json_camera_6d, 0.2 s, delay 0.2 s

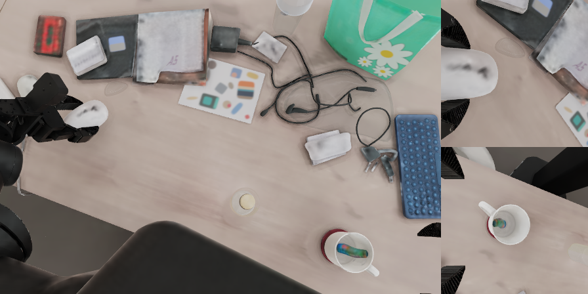R 392 231 710, -35 15 93, 5 -98 18, 105. L -336 -73 894, 38 -11 92, 57 81 -14, 68. Camera 940, 0 -17 -99
{"right": {"position": [0.392, 0.231, 0.710], "rotation": [-0.936, -0.108, -0.334, 0.049, -0.983, 0.178], "gripper": 0.105}, "left": {"position": [-0.336, -0.073, 0.894], "rotation": [0.728, -0.579, -0.367, 0.573, 0.808, -0.140], "gripper": 0.068}}

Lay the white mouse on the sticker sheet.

{"right": {"position": [0.392, 0.231, 0.710], "rotation": [-0.936, -0.105, -0.335, 0.048, -0.983, 0.176], "gripper": 0.105}, "left": {"position": [-0.270, -0.085, 0.895], "rotation": [0.687, -0.628, -0.365, 0.630, 0.766, -0.131], "gripper": 0.027}}
